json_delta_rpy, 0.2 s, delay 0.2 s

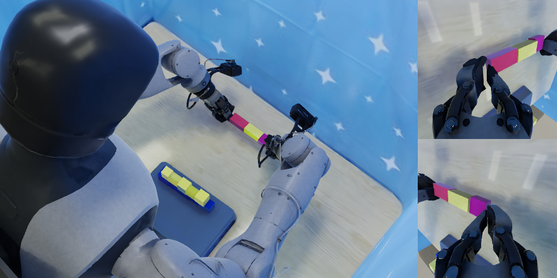R 526 -77 69, 26 56 -78, 22 -82 -52, 0. L 517 73 64, 23 -55 -80, -10 -84 54, 0. Camera -100 -433 1369, 35 33 -88, 69 -72 0

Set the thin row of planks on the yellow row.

{"right": {"position": {"x": -38.6, "y": 1.9, "z": 17.0}, "rotation": {"roll": 0.3, "pitch": -0.2, "yaw": 0.4}}, "left": {"position": {"x": -40.4, "y": 1.8, "z": 17.3}, "rotation": {"roll": 0.0, "pitch": 0.1, "yaw": 0.7}}}
